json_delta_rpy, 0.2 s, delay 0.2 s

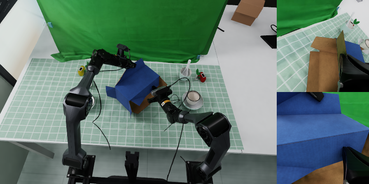R 411 -53 117, 86 43 -29, 47 -88 7, 0. L 511 73 193, 35 -70 -62, -63 -67 40, 3. Camera -121 29 938, 52 1 -85, 6 -100 3

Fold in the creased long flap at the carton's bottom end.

{"right": {"position": {"x": -22.3, "y": -22.3, "z": -3.1}, "rotation": {"roll": -0.3, "pitch": 0.2, "yaw": 0.2}}, "left": {"position": {"x": 0.4, "y": 0.5, "z": 0.9}, "grip": 0.00}}
